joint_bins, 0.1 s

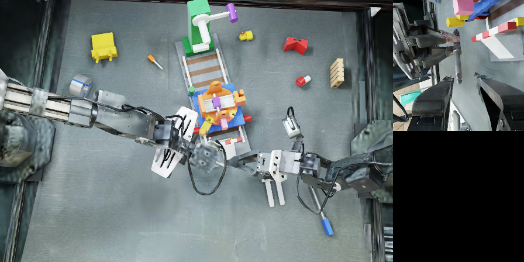R joints 19 0 60 45 -43 62, -38 -74 98, 18 89 -41, 2 -42 -91, 25. L joints -1 9 22 2 34 21, -7 23 68, 0 -41 -91, 90 -39 17, 14. Camera -184 7 948, 25 1 -97, 5 -100 1

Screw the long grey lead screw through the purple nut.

128 129 128 128 127 129 97 128 128 128 128 128 128 0
